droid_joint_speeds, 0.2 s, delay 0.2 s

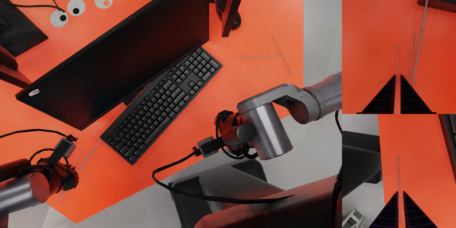R joints -51 -30 75 -120 -45 88 -94, 180 -11 59, -3 18 -98, 99 16 0, 12. L joints 13 65 -5 -94 70 59 136, 222 461 13, 12 -13 -98, -71 -70 0, 11. Camera 203 138 866, 10 -3 -99, -30 -95 0

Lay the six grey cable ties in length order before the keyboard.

[0.00, 0.00, 0.00, 0.00, 0.00, 0.00, 0.00, 0.90, -0.01, -0.01, 0.00, 0.01, -0.01, 0.00, -0.03, 1.00]
